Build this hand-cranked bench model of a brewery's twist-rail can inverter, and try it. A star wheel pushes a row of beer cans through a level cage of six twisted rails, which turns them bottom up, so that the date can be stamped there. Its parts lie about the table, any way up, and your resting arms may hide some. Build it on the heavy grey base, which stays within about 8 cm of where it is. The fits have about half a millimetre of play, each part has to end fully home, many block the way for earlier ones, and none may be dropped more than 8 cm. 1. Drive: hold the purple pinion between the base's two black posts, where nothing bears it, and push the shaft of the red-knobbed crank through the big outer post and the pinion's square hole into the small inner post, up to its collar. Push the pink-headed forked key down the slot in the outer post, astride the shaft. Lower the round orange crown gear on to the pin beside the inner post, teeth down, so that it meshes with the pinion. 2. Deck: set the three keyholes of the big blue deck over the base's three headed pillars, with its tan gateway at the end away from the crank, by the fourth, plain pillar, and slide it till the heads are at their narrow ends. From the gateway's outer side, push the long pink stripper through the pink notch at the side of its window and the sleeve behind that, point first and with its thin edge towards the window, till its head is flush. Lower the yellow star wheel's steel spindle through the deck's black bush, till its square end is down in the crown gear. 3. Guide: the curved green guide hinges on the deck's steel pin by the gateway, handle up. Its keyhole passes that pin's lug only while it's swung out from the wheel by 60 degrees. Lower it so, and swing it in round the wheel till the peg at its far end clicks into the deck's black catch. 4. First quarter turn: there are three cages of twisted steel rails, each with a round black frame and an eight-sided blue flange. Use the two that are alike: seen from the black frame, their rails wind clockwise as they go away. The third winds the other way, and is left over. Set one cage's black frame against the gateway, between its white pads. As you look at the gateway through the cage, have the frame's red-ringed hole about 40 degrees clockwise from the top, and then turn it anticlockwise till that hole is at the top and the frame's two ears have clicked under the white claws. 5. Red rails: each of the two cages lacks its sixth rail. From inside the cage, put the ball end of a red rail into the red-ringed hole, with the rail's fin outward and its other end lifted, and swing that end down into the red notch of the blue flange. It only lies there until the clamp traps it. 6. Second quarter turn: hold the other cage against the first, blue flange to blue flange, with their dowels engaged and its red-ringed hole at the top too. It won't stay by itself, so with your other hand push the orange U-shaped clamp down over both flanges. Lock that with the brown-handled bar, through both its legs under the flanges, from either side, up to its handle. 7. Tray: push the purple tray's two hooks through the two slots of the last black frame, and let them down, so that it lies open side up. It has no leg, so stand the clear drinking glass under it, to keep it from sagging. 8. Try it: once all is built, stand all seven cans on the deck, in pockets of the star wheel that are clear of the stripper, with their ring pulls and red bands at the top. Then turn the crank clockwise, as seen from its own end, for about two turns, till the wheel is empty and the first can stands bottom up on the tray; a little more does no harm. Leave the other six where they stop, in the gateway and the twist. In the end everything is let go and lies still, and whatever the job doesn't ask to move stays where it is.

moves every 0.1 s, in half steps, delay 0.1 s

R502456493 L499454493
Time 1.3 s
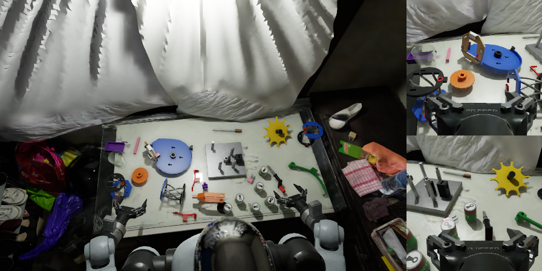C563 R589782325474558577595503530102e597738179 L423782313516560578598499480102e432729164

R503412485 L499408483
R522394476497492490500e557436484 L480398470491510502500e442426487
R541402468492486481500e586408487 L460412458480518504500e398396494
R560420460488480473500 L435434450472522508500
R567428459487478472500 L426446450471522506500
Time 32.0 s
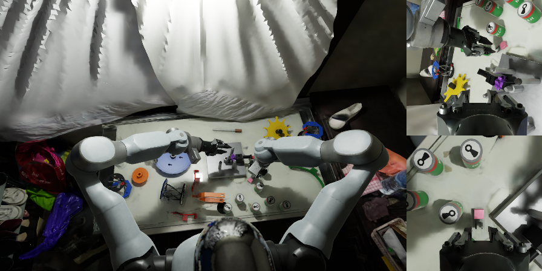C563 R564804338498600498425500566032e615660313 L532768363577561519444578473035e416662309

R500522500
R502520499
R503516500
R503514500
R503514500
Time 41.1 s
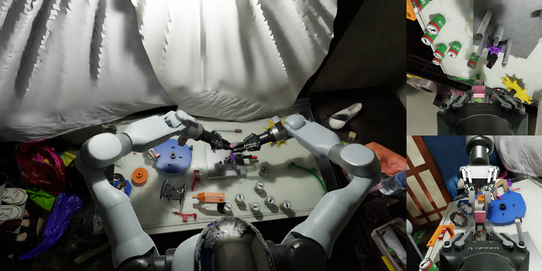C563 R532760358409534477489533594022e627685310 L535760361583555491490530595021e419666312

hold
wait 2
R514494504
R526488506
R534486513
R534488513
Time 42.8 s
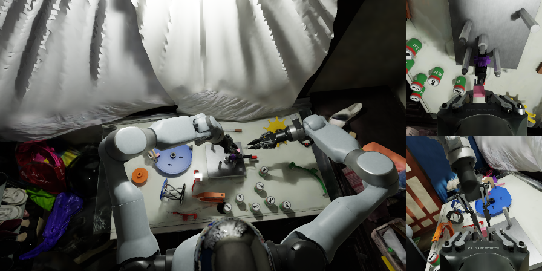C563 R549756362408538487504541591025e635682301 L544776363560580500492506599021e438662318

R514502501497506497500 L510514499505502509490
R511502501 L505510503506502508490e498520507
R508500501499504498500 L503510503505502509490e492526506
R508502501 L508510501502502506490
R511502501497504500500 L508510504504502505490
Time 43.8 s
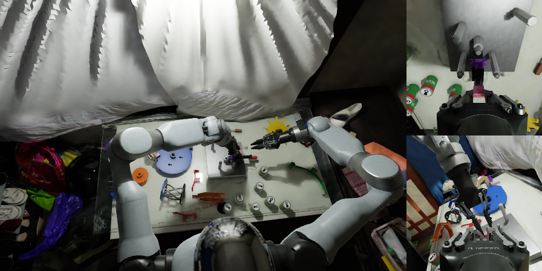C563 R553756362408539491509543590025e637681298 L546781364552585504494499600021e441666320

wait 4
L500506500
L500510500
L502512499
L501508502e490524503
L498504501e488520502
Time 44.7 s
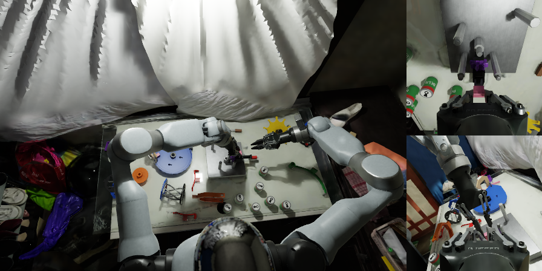C563 R553757362408539491509543590025e637681298 L546783363551586504494499600022e440668320

L501500502
hold
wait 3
L501498504
hold
hold
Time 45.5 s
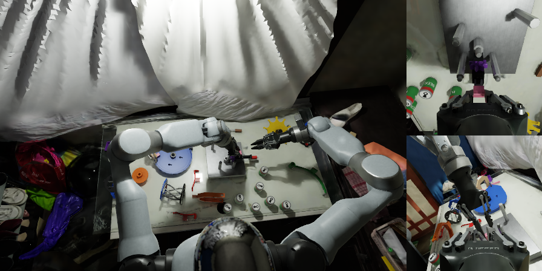C563 R553757362408539491509543590025e637681298 L546783364552586504494499600022e439670321

hold
hold
L500500497
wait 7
L500502500
L500504500
L502508499
L500512497
L499516498e493524504
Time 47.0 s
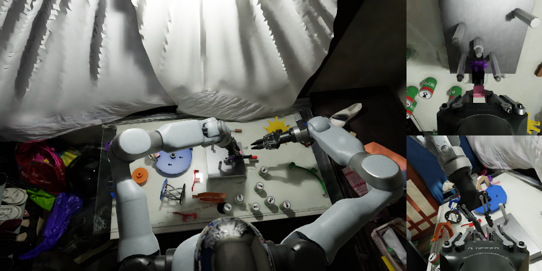C563 R553757362408539491509543590025e637681298 L547784363552585504494499600022e439671321

L497516500e491526505
L498516501
L500510500
L499512498
L499514498
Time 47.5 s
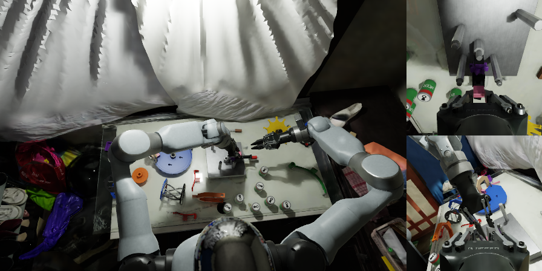C563 R553757362408539491509543590025e637681298 L546786363552585504494499600022e438674321

L497518500
L497518500e497522503
L499518498e495522504
L499516498
L497514500
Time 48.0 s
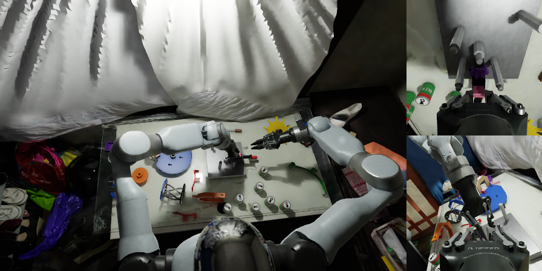C563 R553757362408539491509543590025e637681298 L546789363552585504494499600022e438677322

L497514500500500503490
L497510500
L497508500
L496508498
L496508498
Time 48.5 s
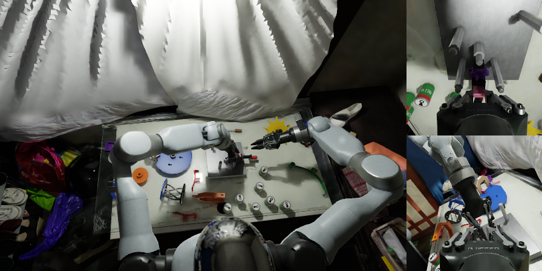C563 R553757362408539491509543590025e637681298 L546790363551586504494499600022e438678322

L497508500
L497508500
L496508498
L496508498
L497508500501500502514
L497508500501500502508
L496508498498500501505
L497506497
L497506500
L497506500
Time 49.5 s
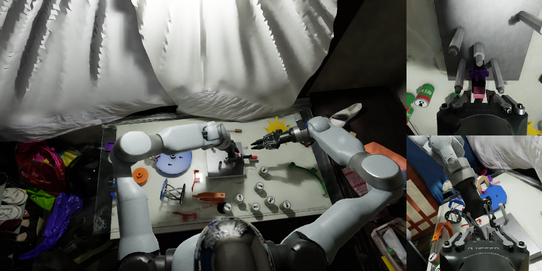C563 R553757362408539491509543590025e637681298 L546790364551586504494499600029e438677322

L482480497
L468456496
L448456500
L436472496499502498500
L438488495
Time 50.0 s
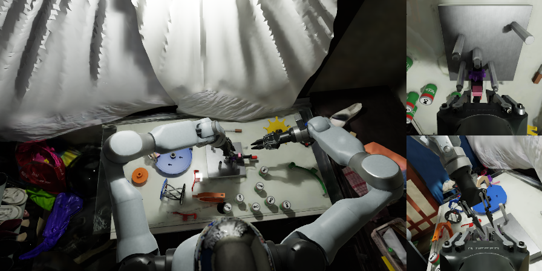C563 R553757362408539491509543590025e637681298 L538784363551586504494499600029e431673319

L438494498499500498510
L435498495497500497510
L425502498496500498507
L451502497
L452500499
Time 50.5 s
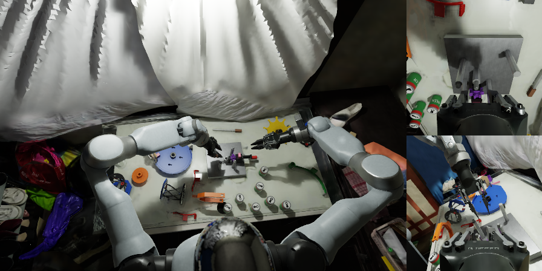C563 R553757362408539491509543590025e637681298 L522782363553585502494502600038e419670313

L440500493500500503500
L423502499e463480471
L452500496
L449500496498498501500
L438500495500498503500
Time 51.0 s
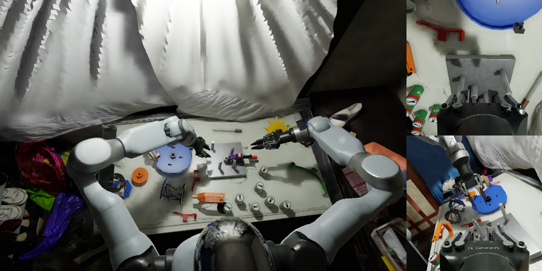C563 R553757362408539491509543590025e637681298 L508782363552586502493502600038e412667308

L424502496501496504500
L452500493
L452500493500498503500
L440500491498498504500
L425502492500496506500
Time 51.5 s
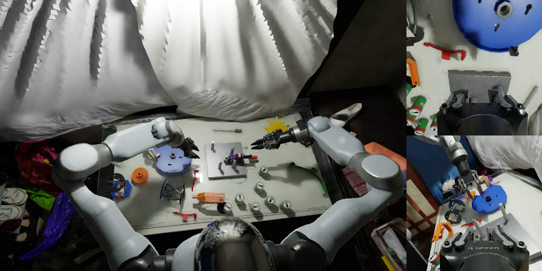C563 R553757362408539491509543590025e637681298 L491782361549587503490502600038e404665301

L451500494
L453500490500496503500e485484479
L439500486500496506500e481482471
L426500487498494507500
L453500490
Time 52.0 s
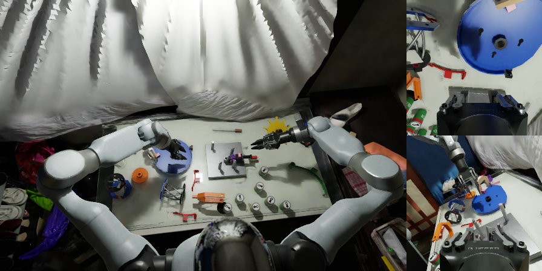C563 R553757362408539491509543590025e637681298 L477782360545589505487501599038e398662294

L453502490500496506500
L439504486501496507500
L426504484499496508500
L452504486498498504500
L453504487498496504500
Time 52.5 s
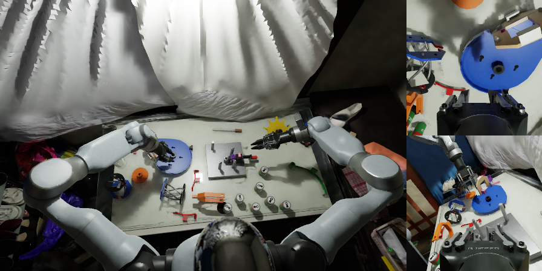C563 R553757362408539491509543590025e637681298 L462783357540591506484501599038e392661287

L439510483498494507500
L429512481498494510500
L453508485500496506500
L455508483500496506500
L442514478499496508500e489492478
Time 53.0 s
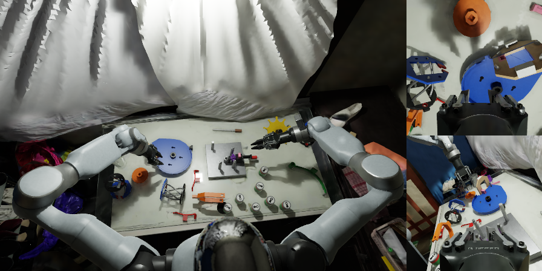C563 R553757362408539491509543590025e637681298 L448785353535594507480501598038e388661281

L433518476498494510500e489492475
L455512483498496507500
L453514482497496505500
L442516478498494507500
L435520476499492508500
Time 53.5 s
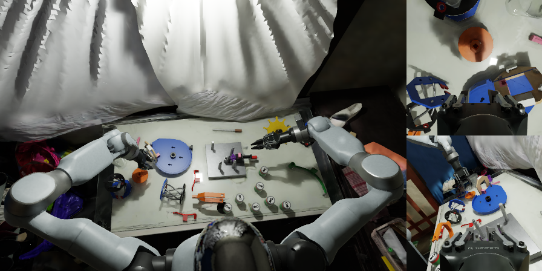C563 R553757362408539491509543590025e637681298 L432789348527596506475501597038e385660275

L455512483498496507500
L464510486498498504500
L463508490500496506500
L464510488500496506500
L471508490
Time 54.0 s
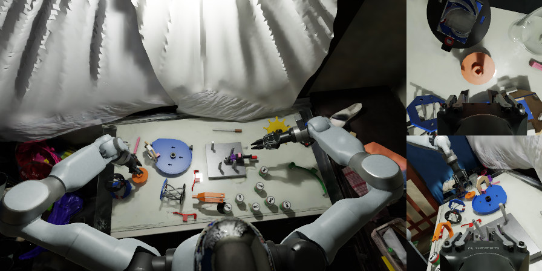C563 R553757362408539491509543590025e637681298 L422792344522597506472500596038e383661271

L477506491500498503500
L484506493
L486504496
L485504494500498503500
L485502497e503494500
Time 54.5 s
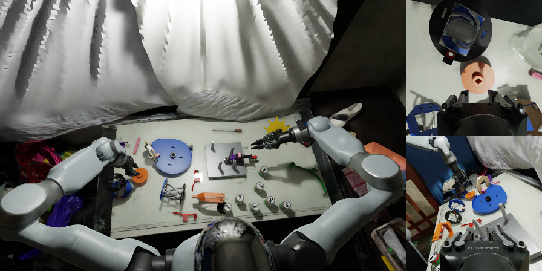C563 R553757362408539491509543590025e637681298 L418793343520598506470500596038e382661269

L486504496e503494500
L489504496498498501500
L493502498
hold
hold
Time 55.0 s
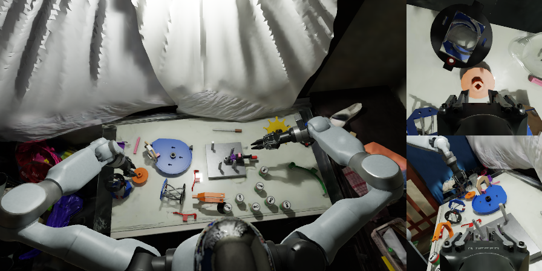C563 R553757362408539491509543590025e637681298 L415794342519598506469500595038e382661269

hold
L503518500
L504532502
L504530499500498500500
L505522503
L505520503
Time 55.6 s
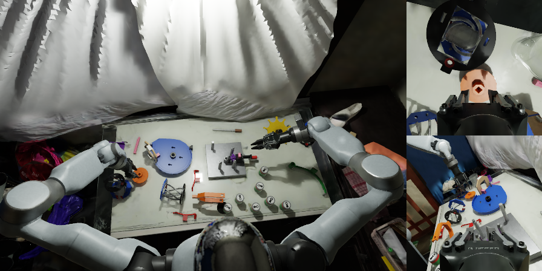C563 R553757362408539491509543590025e637681298 L416799342519598507468500595038e382663271

L503518500
L503514503
L504512505
L504512502
L503512503
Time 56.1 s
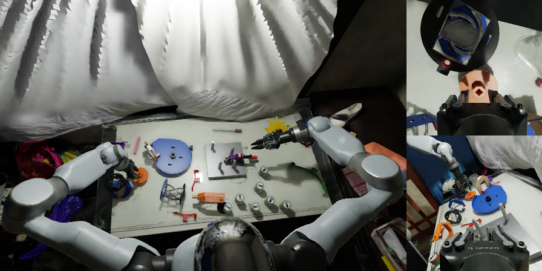C563 R553757362408539491509543590025e637681298 L417803342518598507468500595038e383664274

L503512503
L503506503
hold
L501498502500500500462
L501500502500500500462
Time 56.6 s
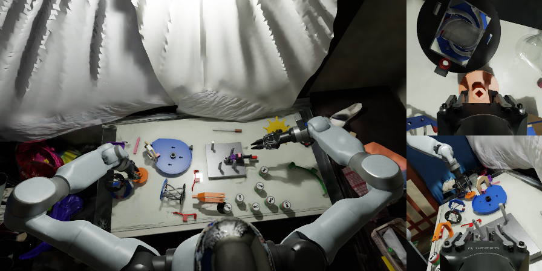C563 R553757362408539491509543590025e637681298 L417805342519598506468500595032e383665275

L501500502500500500473
L501500502500500500475
L501500502500500500475
L501500502500500500475
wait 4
L503470500
L506442500
L548430507506512500490
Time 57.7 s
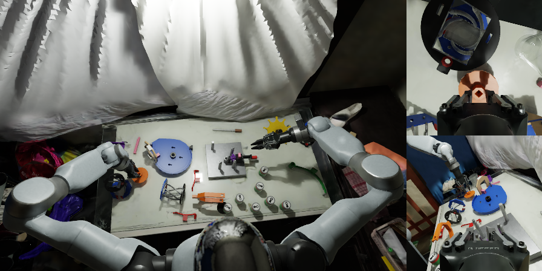C563 R553757362408539491509543590025e637681298 L417801342518598506468500595026e383663274

L583438506510522502490
L591450502508522501490
L575458502508518501490
L567464501507516502490
L548474501504512499490
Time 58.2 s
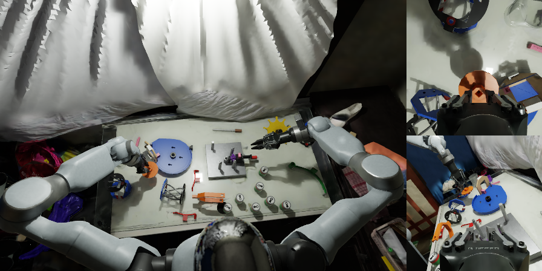C563 R553757362408539491509543590025e637681298 L435787345518598511483492598026e386656273

L548476501504512499490
L557474502504514502490e523474518
L572464505507516502490e531466524
L547476503506510500490
L548480501503510500490
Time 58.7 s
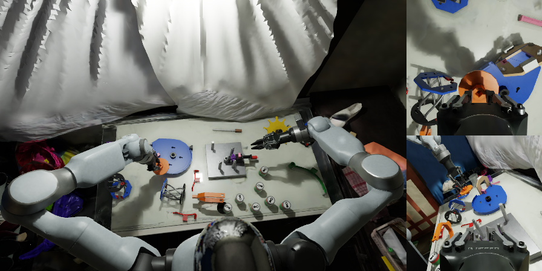C563 R553757362408539491509543590025e637681298 L448781346518597513492488599026e391651277

L559478505504514502490
L572472507504518502490
L548484501501510502490
L548486504501510502490
L559484505503512500490
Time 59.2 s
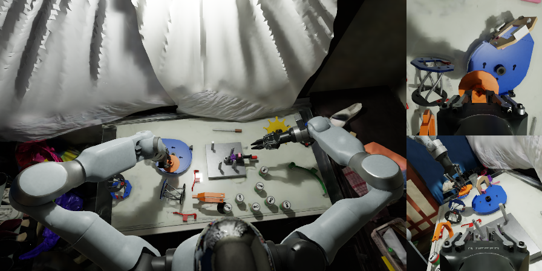C563 R553757362408539491509543590025e637681298 L461775348518597514503485599026e397646282

L570480509504516502490e551472533
L546488505503510503490e541474523
L546488508501510502490
L558486513501512502490
L571484513501514502490
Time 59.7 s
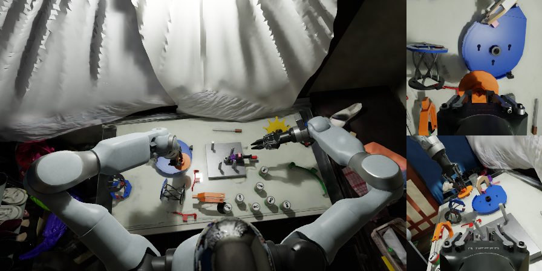C563 R553757362408539491509543590025e637681298 L477772350518597514515484598026e408642290

L549488508501510502490
L547492510500510500490
L560494512498512501490
L573492515500514500490e565486534
L548492514500508500490e548488520
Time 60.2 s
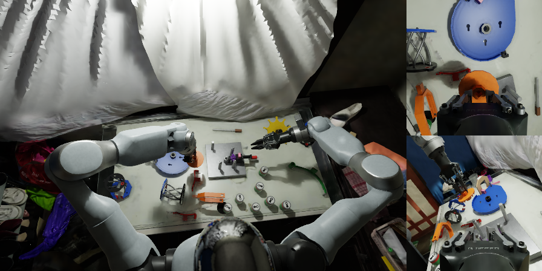C563 R553757362408539491509543590025e637681298 L491770352519598512524484596026e419641297

L544496515498508501490
L560500518496510501490
L572502517496512501490
L547500518497506500490
L547506518496506498490
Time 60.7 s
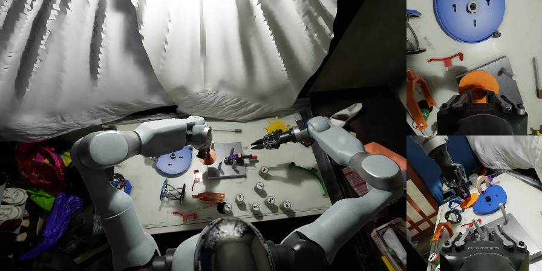C563 R553757362408539491509543590025e637681298 L507770355518598507533487594026e433642306

L556514520492508499490e539538537
L566514520490510501490e545546544
L545508522496506501490
L536508522497504500490
L534510516494504500490
